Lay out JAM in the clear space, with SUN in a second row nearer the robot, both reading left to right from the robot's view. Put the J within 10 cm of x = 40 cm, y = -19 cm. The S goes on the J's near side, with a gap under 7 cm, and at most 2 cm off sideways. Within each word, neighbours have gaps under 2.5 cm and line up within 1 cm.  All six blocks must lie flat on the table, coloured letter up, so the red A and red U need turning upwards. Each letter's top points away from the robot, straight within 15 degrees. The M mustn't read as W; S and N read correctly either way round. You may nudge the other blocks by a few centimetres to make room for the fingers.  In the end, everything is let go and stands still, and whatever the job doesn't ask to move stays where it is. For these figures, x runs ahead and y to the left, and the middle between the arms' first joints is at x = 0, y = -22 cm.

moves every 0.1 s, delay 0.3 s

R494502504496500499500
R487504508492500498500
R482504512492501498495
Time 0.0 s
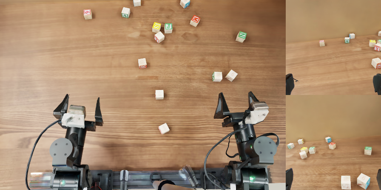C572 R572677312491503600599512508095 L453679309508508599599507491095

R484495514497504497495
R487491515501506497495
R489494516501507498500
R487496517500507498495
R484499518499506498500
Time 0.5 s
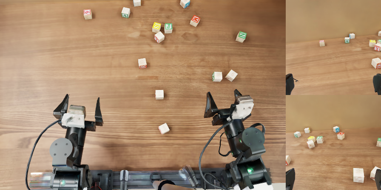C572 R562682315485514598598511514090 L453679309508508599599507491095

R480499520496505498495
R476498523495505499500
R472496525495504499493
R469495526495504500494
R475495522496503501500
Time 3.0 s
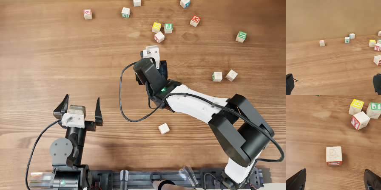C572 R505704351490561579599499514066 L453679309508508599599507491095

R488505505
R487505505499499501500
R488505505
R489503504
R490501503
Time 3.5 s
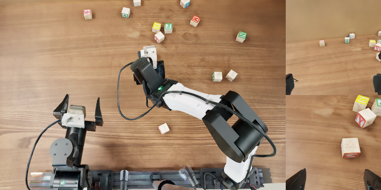C572 R503707352490562578599498515066 L453679309508508599599507491095

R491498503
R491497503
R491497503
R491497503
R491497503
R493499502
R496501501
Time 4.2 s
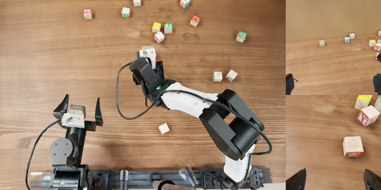C572 R502709352490563577599498515066 L453679309508508599599507491095

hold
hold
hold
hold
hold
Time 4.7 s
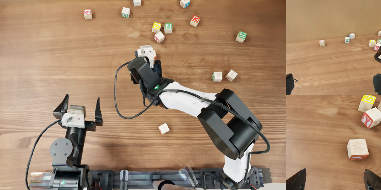C572 R501708353488562577599499515066 L453679309508508599599507491095

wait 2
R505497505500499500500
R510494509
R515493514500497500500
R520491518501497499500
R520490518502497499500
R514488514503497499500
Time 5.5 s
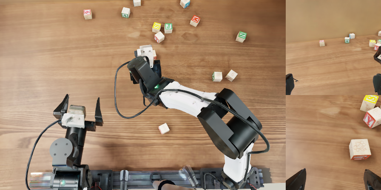C572 R500709353487563577599500516066 L453679309508508599599507491095

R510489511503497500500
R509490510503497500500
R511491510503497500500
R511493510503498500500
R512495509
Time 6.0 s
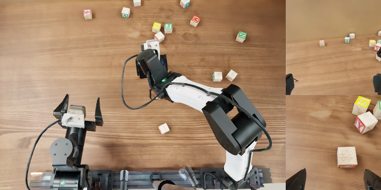C572 R506709358486564576598500518066 L453679309508508599599507491095

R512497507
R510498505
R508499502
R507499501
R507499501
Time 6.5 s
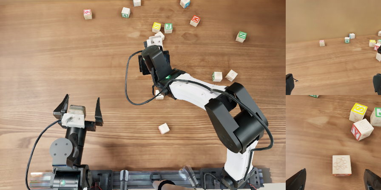C572 R508708361484562577598501519066 L453679309508508599599507491095

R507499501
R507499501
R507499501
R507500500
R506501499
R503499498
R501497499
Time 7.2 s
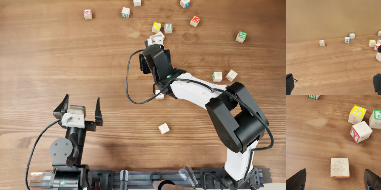C572 R508707362484562577598501520066 L453679309508508599599507491095

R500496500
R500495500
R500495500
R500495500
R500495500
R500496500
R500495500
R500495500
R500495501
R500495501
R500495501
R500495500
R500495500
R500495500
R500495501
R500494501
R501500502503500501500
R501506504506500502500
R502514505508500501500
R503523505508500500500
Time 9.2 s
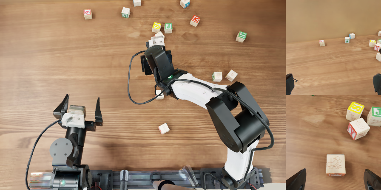C572 R510708362484562577598500520066 L453679309508508599599507491095

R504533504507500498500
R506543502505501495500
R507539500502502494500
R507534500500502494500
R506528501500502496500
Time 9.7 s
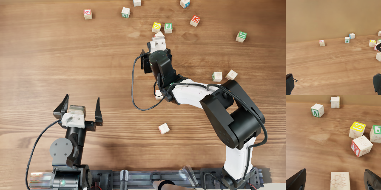C572 R508707366478545587597505522066 L453679309508508599599507491095

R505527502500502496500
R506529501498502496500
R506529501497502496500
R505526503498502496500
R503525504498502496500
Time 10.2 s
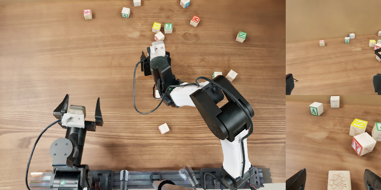C572 R508713367478540589597503522066 L453679309508508599599507491095

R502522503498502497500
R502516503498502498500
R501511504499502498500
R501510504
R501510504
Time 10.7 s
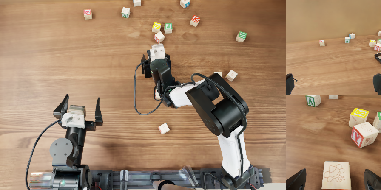C572 R509718367479542588597501522066 L453679309508508599599507491095

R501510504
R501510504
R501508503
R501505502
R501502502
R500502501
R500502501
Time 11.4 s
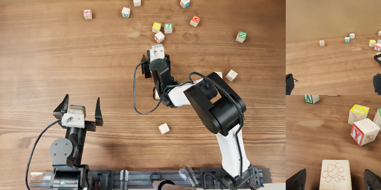C572 R509720367481542588598500521066 L453679309508508599599507491095

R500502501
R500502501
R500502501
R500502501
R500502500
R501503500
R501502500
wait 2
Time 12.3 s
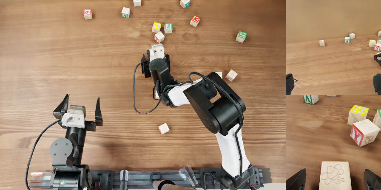C572 R509720368481542589598500521066 L453679309508508599599507491095

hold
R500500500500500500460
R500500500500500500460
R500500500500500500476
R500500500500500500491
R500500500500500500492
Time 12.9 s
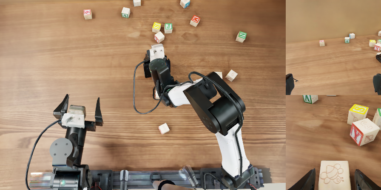C572 R509720368481542589598500521037 L453679309508508599599507491095

R500500500500500500492
R498493503499501500490
R496484506
R498479504496505500490
R500473500493509501490
R501470497493513502490
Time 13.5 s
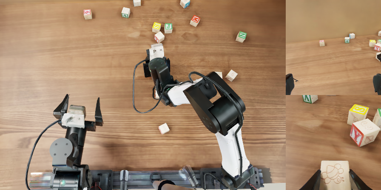C572 R509720369482544588598499520029 L453679309508508599599507491095

R501466496494515504490
R498464496495516506490
R497462497496517507490
R497461499497517509490
R496460498498518510490
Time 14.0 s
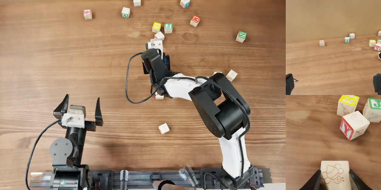C572 R512720368497560580599492509029 L453679309508508599599507491095

R497461497498518510490
R496462496498519511490
R497466495497519511490
R497471494496520511490
R497478492495521512490
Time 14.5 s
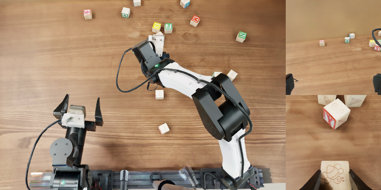C572 R515716364514573567599490490029 L453679309508508599599507491095

R498486491493522512490
R499496488491522512490
R499501487490522513490
R498501487490522514490
R500501488490523515490
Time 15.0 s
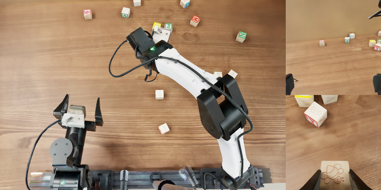C572 R517706361525582552594492468029 L453679309508508599599507491095

R501501489490523515490
R501502487489523515490
R500503486489523516490
R499504485489523516490
R499504484489523517490
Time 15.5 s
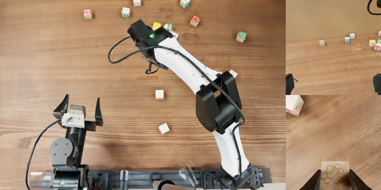C572 R520706355526591531584494446029 L453679309508508599599507491095

R499505484489523517490
R499505484489522517490
R499504483489522517490
R500504480489522518490
R501504477489522518490
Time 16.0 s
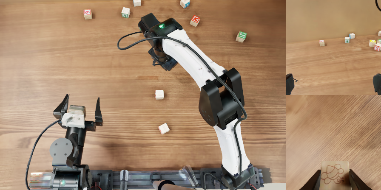C572 R523707351516598512567498426029 L453679309508508599599507491095

R500499478490522519490
R496491483494522520490
R495490485496522521490
R495492485496521521490
R495495485495521521490
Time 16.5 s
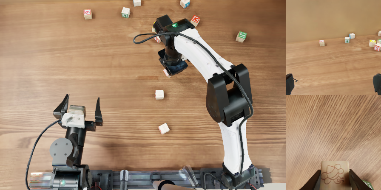C572 R527714345500600494546495412029 L453679309508508599599507491095

R494497486495521521490
R493499487495519520490
R492499488496517518490
R492498490497514516490
R492494491498511513490
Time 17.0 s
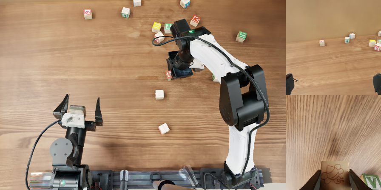C572 R528717343477597494523499403029 L453679309508508599599507491095

R492492493498508510490
R492492495499506508490
R493495496500505507490
R494497495499505506490
R496498494499504505490
